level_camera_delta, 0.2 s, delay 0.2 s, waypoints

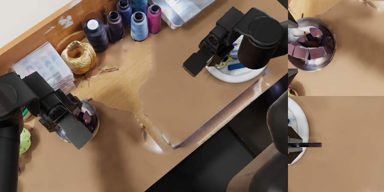R 202 894 361, 0 100 1, -71 0 71, 9. L -214 832 170, 0 100 0, -72 0 -70, 69. Camera 965, 0 96 26, 100 0 0

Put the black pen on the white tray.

R527500515500518500491 L499500500500501500501
